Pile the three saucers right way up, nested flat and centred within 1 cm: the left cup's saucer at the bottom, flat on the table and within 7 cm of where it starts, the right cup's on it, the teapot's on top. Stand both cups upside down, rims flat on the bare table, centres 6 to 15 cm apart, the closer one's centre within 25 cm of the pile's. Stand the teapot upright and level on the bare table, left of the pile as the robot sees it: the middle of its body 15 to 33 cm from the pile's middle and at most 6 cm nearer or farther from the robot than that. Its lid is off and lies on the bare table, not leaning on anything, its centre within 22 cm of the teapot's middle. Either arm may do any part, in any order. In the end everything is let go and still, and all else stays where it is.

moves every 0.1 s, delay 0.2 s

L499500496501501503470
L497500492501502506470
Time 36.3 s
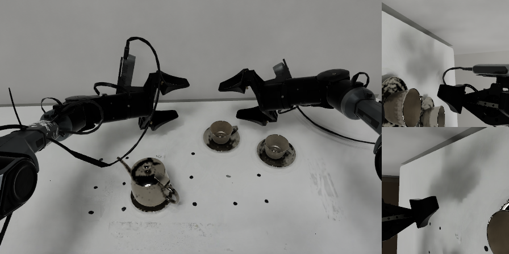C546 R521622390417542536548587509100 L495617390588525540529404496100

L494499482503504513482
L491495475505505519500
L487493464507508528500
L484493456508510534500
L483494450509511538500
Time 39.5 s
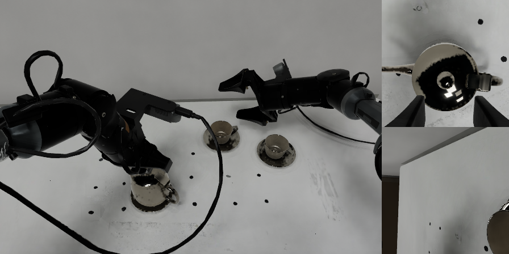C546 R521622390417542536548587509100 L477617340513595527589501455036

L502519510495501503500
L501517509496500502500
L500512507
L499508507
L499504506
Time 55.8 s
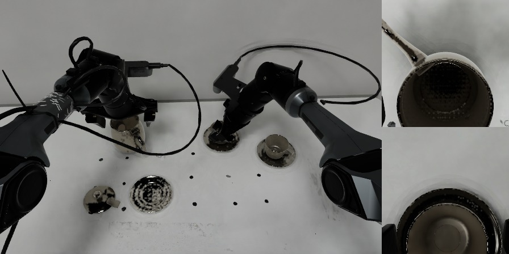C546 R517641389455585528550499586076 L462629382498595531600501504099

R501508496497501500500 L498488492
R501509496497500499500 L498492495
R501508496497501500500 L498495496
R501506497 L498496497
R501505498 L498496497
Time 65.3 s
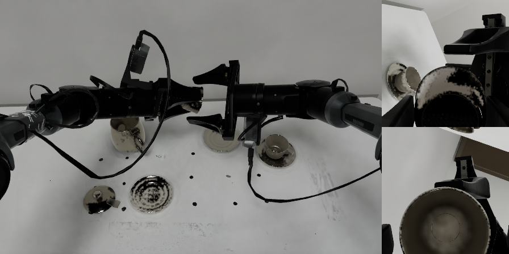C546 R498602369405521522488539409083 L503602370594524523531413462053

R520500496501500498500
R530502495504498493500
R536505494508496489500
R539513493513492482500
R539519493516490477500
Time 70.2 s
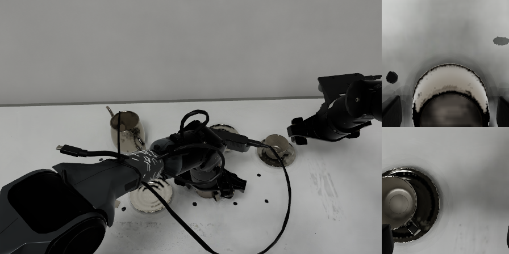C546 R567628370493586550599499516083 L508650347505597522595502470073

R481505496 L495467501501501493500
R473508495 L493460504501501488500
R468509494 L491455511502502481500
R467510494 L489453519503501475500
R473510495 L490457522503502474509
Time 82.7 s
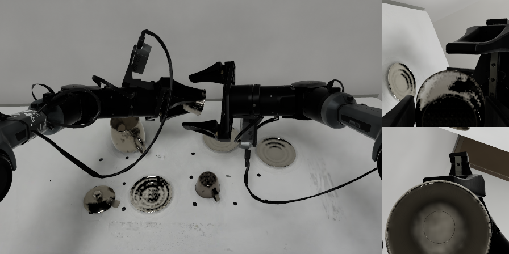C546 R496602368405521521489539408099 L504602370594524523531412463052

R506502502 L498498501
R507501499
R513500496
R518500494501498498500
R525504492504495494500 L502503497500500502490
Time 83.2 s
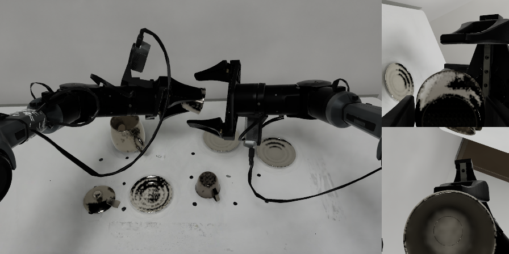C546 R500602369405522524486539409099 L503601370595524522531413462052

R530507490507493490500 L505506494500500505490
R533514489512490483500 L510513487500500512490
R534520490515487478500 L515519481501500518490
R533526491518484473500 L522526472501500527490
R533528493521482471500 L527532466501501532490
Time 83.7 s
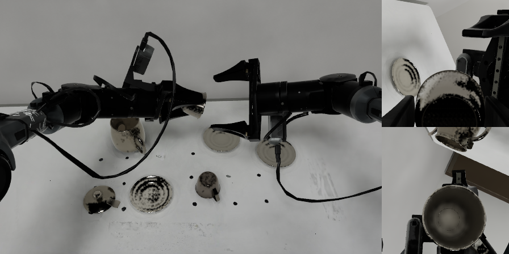C546 R513606368408535519500550413099 L505605367592533521539417460052

R534529494522481469500 L529537461501500537490
R536529495522480469500 L529540459502500539490
R538528496522480469500 L527541459503499541490
R539525498522480469500 L526541461503499541490
R540524499522480469500 L525539464504499539490
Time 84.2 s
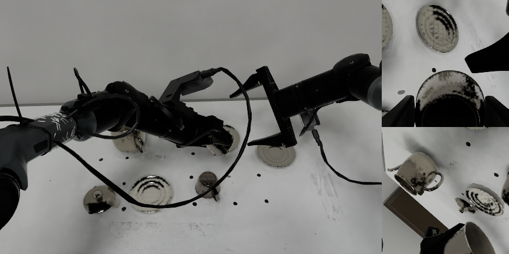C546 R528618366425565513544564437099 L517620350566573516571446455052

R541522502523480468500 L525537469506498537490
R542521505523480468500 L521540471504498533490
R543522504522480468500 L517541474503498529490
R542521504521479469500 L512537482503498520490
R542519505521479469500 L509532488502498514490
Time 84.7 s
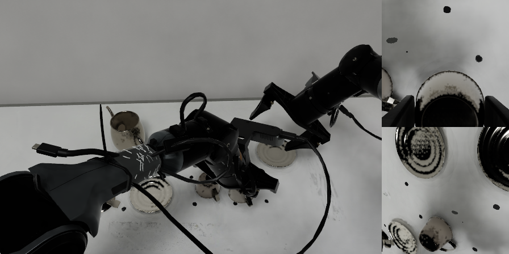C546 R546626367453586518582550473099 L526637335521596519587491451052

R540516506521478469500 L506524496502498506490
R539514507521479470500 L504517500502499502490
R532511506518481474500 L503509502
R526509506516483477500 L504507502
R517506505511487483500 L504506501
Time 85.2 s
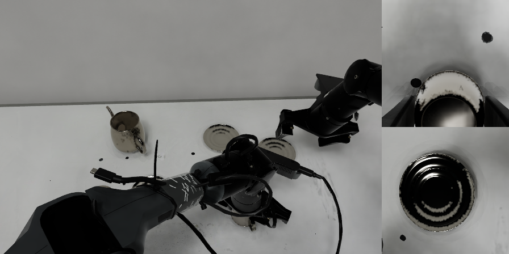C546 R563632369482592534598517508099 L527647332508598519587502452052

R511504505508490488500 L503506500
R504501503505494493500 L503506500
R500500502503496496500 L503506500
R498500502502498498500 L503506499
R497500501 L503506499
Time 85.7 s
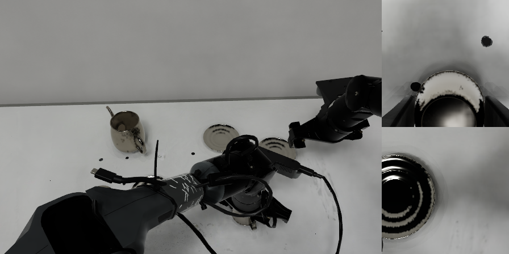C546 R569633370491591541598501520099 L528647332509598520588502452052

R497500501 L502506499
R497501501 L501505498
R497501501 L500505497
R498500501 L499505497
L499505497
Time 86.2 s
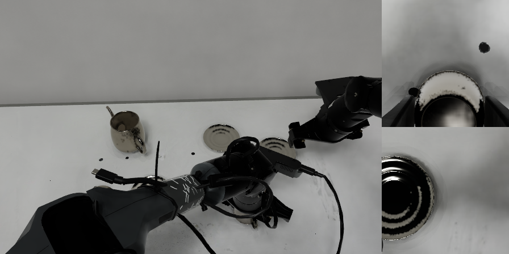C546 R568633370491590542598500521099 L529647333510597522588502452052

L499504497
L498504497
L498504497
L498504497499500501522
L498504497499500501522
L498504497499500501519
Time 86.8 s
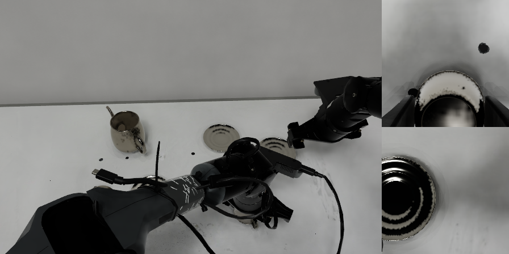C546 R568633370491590542598499522099 L529647333510597522588502452054

L501497501
L502494502
L502495502
L502495502
L502495502
L502495502
L501493501
L500491500
R495502499 L497486498
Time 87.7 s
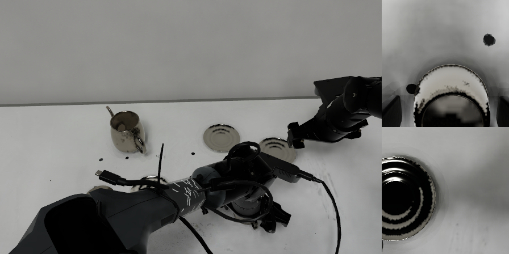C546 R568633370491590542598499522099 L528649332509597521588503452073

R491503498 L495480497
R481506496 L486475496
R474509494 L477473496499502501500
R470511493 L462476499499503501500
R469512493 L452479502500504500500
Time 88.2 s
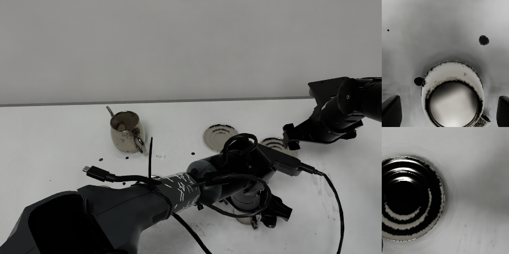C546 R563634370491590543597498523099 L526641331510597522587502451073

R475511494 L440487508500504499527
R481511495 L436493511501505499527
R490509497 L433500512502506498515
R496508498 L431504512502507498500
R500507498 L434507511502507498500
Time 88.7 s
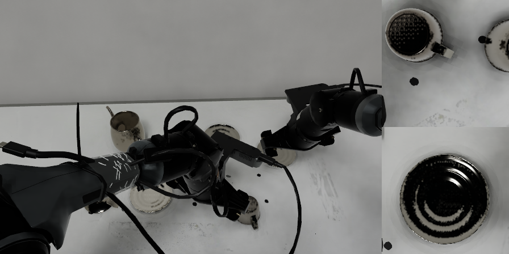C546 R553636368491590543597498523099 L502636333511597520584502446099

R501506499 L437507511502507498500
R500506499 L447506509502505498500
R501506498 L455505507502504499500
R501505499 L469503505501503499500
R500503499 L478502504
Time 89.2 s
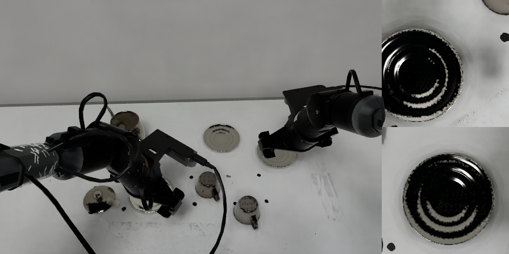C546 R553637368491590543597498522099 L477638336514597520579501439099

L488501502
L494500500
L497500500
L498500500
L498500500
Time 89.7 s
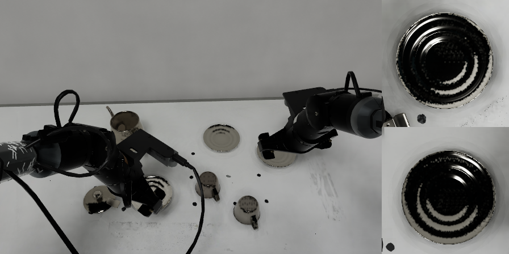C546 R553637367492590543598499522099 L473639337515597520578501438099

L498500500
L498500500
hold
hold
hold
hold
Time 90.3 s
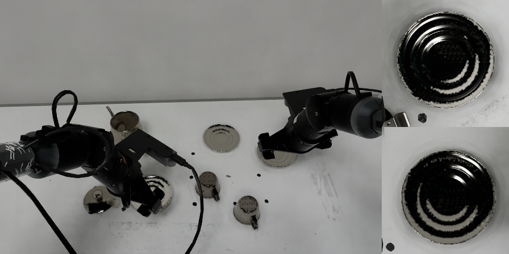C546 R553637367492590543598499522099 L472639337516597520579500438099

hold
R500503500
R500506500
R500512501
R500516502
R500519504
R500520506
R499517510
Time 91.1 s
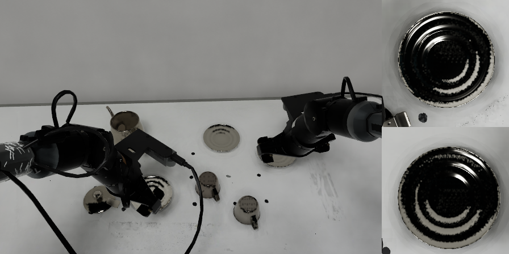C546 R553642368492590542598499522099 L472639337516597520579500438099

R499513513
R498506516
R498501518
R498499516
R499499513
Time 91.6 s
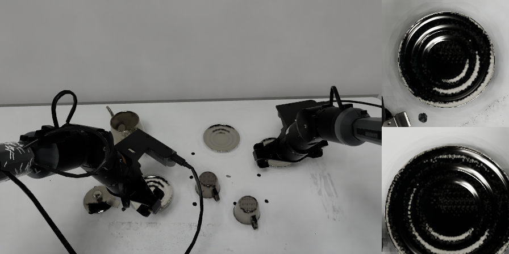C546 R552649372492590542598499522099 L472639337516597520579500438099

R500499508
R500499506
R501499503
R501498502
R501498501
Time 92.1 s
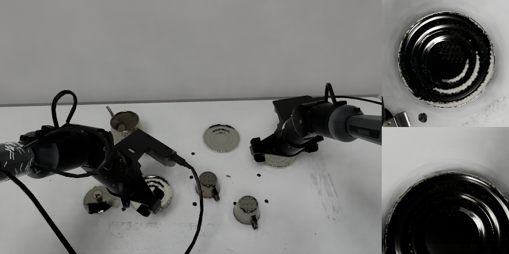C546 R551649375492590543598499522099 L472639337516597520579500438099

R501498501
R501498501
R501498501
R501499501
hold
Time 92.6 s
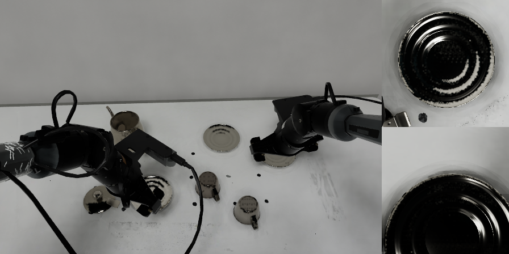C546 R551649375492590543598499522099 L472639337516597520579500438099

hold
hold
R500500500500500500460
R500500500500500500460
R500499500500500500460
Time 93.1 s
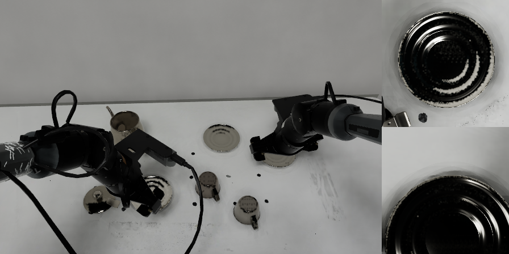C546 R551649375492590542598499522093 L472639337516597520579500438099

R500500500500500500460
R500500500500500500460
R500498500
R500496500
R499492500
R498488501
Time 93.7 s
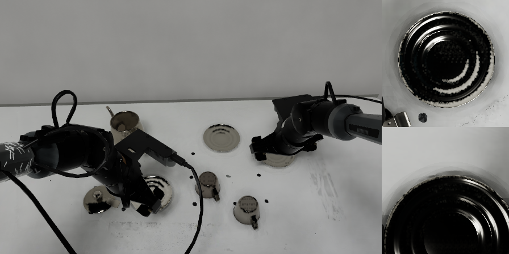C546 R551649375492590542598499522093 L472639337516597520579500438099

R489483504501497500490
R480478506501495501490
R465477509502491501490
R454479510502488501490
R450485509501488500490
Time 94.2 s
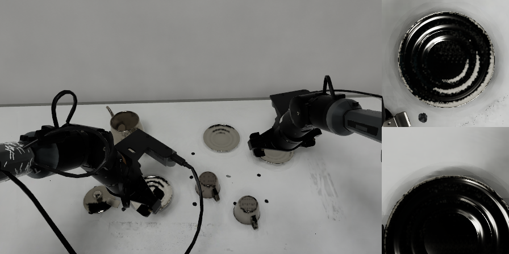C546 R548644377490590541597499526093 L472639337516597520579500438099

R452491508500488500490
R463495505499491500490
R474497503499493500490
R486498501499496500490
R493499500
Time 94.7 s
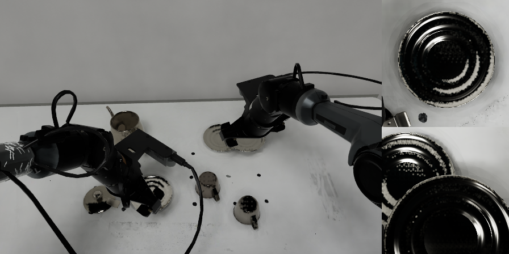C546 R531640381484590540592499539093 L472639337516597521579500438099

R496498499
R497498499
R497498500
R497498500
R497498500
R498498500
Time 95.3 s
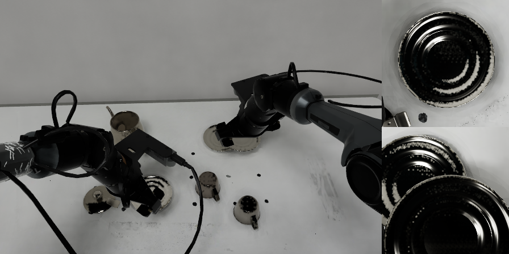C546 R530641381484591539592499540093 L472639337516597521579500438099

R498498500
hold
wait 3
R498499502
R495500504
R489503508
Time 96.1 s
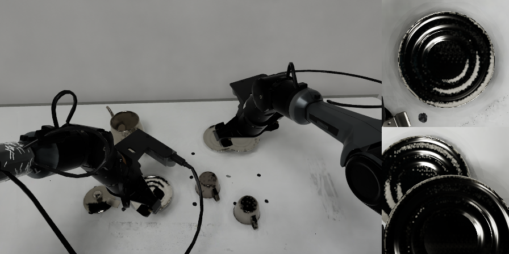C546 R529640381483590539591499541093 L472639337516597521579500438099

R485507510
R482511512
R481513512
R485515511
R489516508
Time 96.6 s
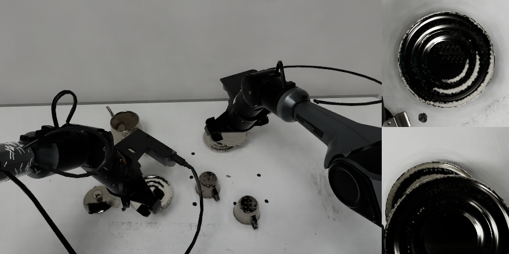C546 R522641386482590540591500542093 L472639337516597521579500438099

R495515505
R499513502
R502510501
R502508500
R502506500
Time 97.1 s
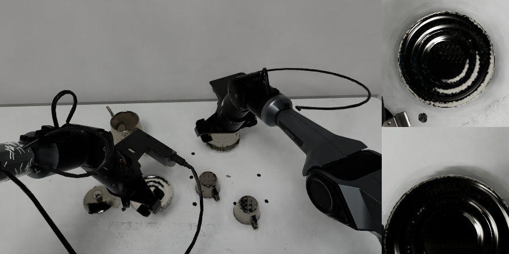C546 R518645388482590539591500542093 L472639337516597521579500438099

R502504501
R502504501
R502504501
R502504501
R502503501
R501502501
hold
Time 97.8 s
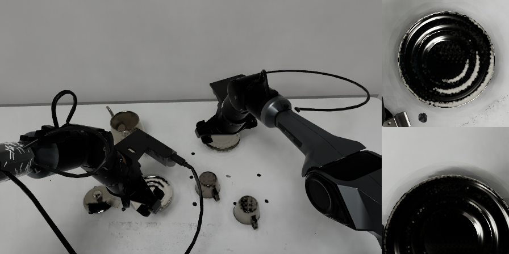C546 R519646388483591539591499541093 L472639337516597521579500438099

hold
hold
hold
R500500500500500500514
R500500500500500500508
R500500500500500500507
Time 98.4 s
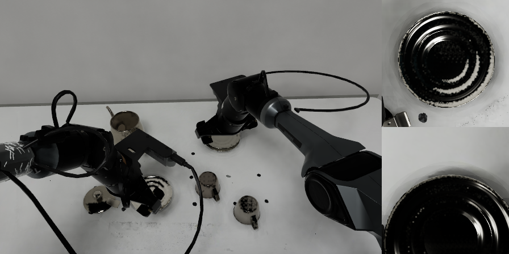C546 R519647388483590539591499541093 L472639337516597521579500438099

hold
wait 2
R500499500
R500497500
R499493498
R498490496
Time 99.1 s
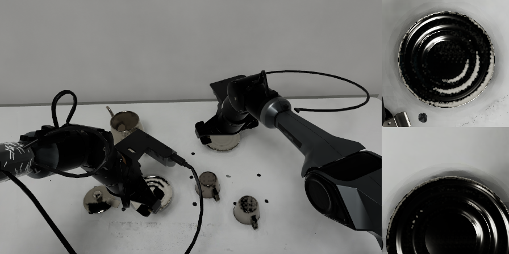C546 R519646389483590540591499541099 L472639337516597521579500438099

R492486487500499500500
R486481479500498500500
R475479467500496500500
R467478460501495500500
R460480450501494500500
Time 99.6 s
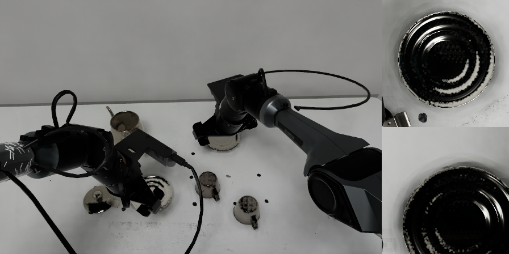C546 R515643383483591538591499542099 L472639337516597521579500438099

R456481445501494501500
R455484442501494501500
R455486441501494501500
R470490461501496501500
R486493481
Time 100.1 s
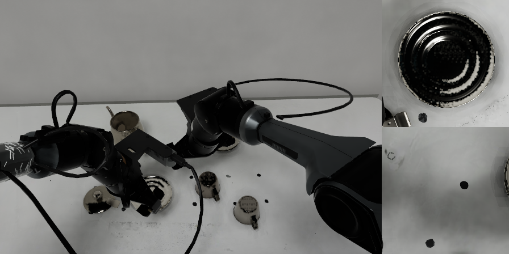C546 R498637360480591537586499550099 L472639337516597521579500438099

R498495496
R502495500
R502496500
R502496500
R502496501
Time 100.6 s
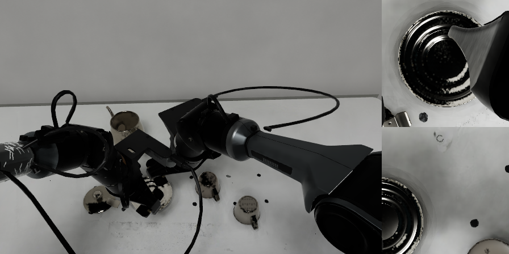C546 R494636355479591537585499552099 L472639337516597520578501438099

R501498501
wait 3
L497499498
L493498495
L483497490
L474495485
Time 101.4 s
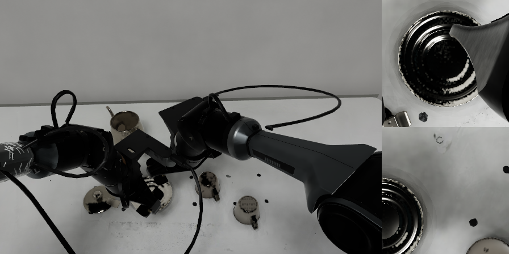C546 R494635355479590537585499552099 L472639336516597521579500438099

R498500497 L460492482501497500500
R496501494500499500500 L450490480502493500500
R490502485 L440487481502486499500
R484503479500497500500 L435486483503481499500
R476504471501496500500 L431484487503476499500
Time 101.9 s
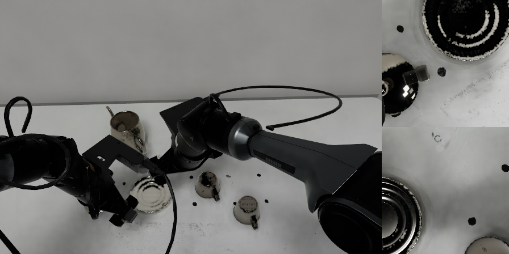C546 R494635355479590537586499552099 L456635329515596523583500445099

R472504467501495500500 L430484489504472499500
R474504468501496500500 L438486491503474499500
R476503470500496500500 L445489492503477499500
R482502478 L460493494502484500500
R486501483 L472496494501489500500
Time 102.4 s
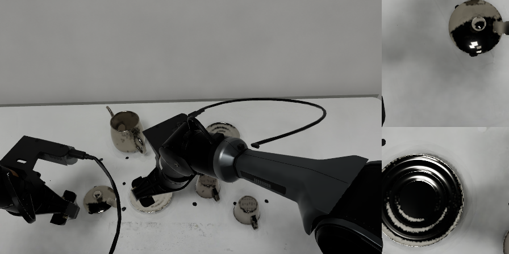C546 R486637343478590537583497556099 L430628326507594532598500478099

R491501490 L486498496500494500500
R494500494 L493500497
R496500496 L497501497
R497500496 L498502497
R497500496 L498502497
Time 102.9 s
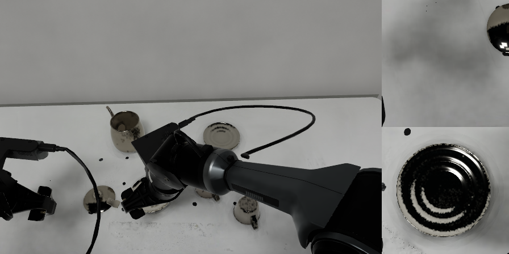C546 R483638340478590536583498556099 L424626325504594534599500488099

R497500496 L498502497
R497500497 L498502497
R498500498 L499501498
hold
hold
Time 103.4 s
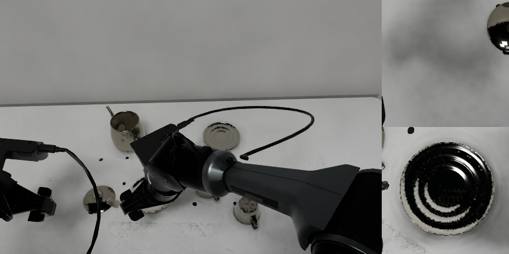C546 R482638339477590536582498557099 L424626324504594534599500488099

hold
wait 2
R500503501
R499505502
R499511504
R499518505
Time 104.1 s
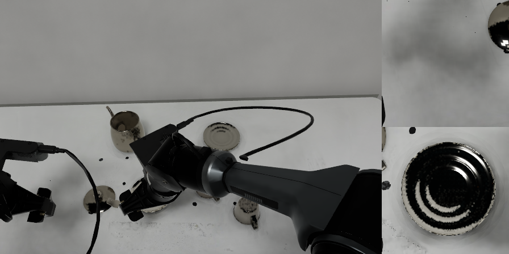C546 R482638339477590537582498557099 L424626324504594534599500487099

R498524509
R497527511
R495524513
R494519516
R494513517
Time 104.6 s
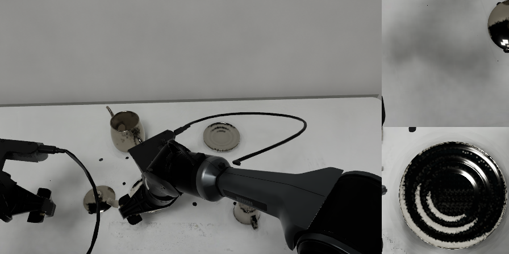C546 R480644341477590536582498558099 L424626324504594533599500487099

R495510517
R497509514
R499509511
R502509507
R503508505
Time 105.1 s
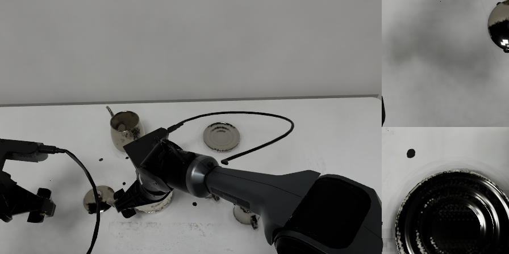C546 R476647346475589538582498558099 L424626324504594533599500487099

R504507504
R504507503
R504507502
R505507502
R505507502
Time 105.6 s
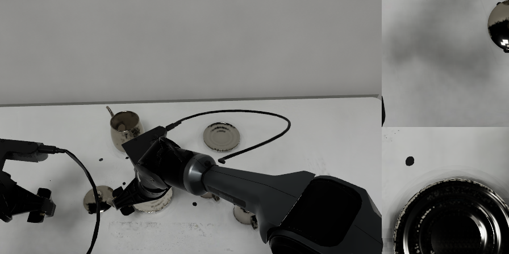C546 R476647347476589538582498558099 L424626324504594533599500487099

R505507502
R504506501
R502503501
hold
hold
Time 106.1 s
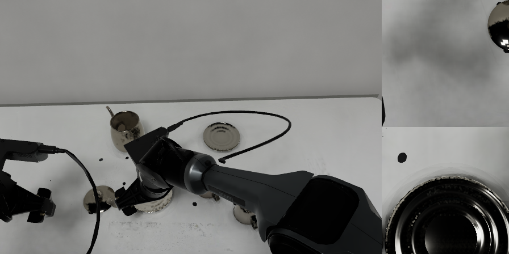C546 R477649348477590536582498557099 L424626324504594533599500487099

hold
hold
hold
R500500500500500500460
R500500500500500500460
R500500500500500500460
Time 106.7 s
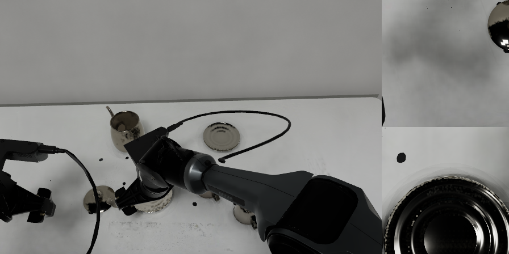C546 R477649348477590536582498557093 L424626324504594533599500487099

R500500500500500500460
R500500500500500500460
R500499500
R500497500
R501493501
R501489502
R505484511501501501490
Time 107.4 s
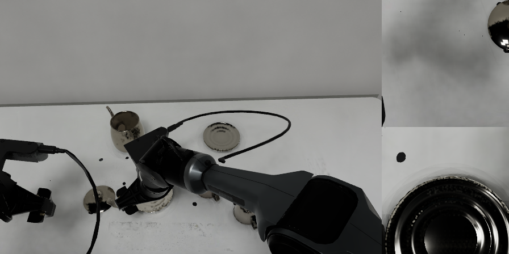C546 R477649348478591536582498557093 L424626324504594533599500487099

R509480519501502501490
R519479530501504501490
R528481537501505501490
R542487541501507501490
R551491543500508500490
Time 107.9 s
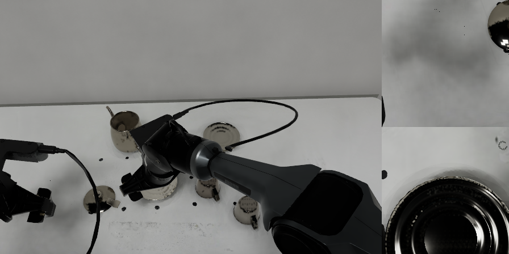C546 R482643356478590537584498554093 L424626324504594533599500487099

R557493540500508500490
R560491537501508500490
R552490530501506501490
R544488525502505501490
R529488518502503501490
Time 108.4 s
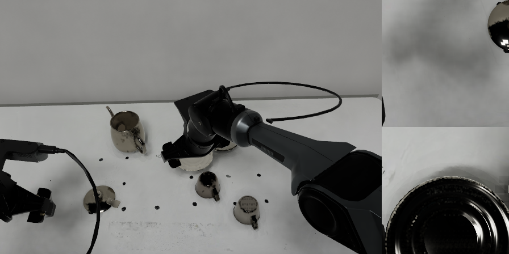C546 R505642372484591538590498544093 L424626324504594533599500487099

R519489513502502501490
R507491506
R500491503
R498491501
R497491501
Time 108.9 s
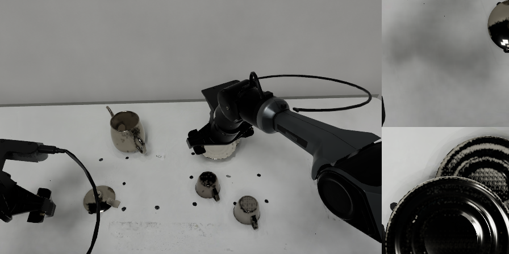C546 R514641377485591539591498541093 L424626324504594533599500487099

R497491501
R497491501
R497492501
R498494501
R499497501
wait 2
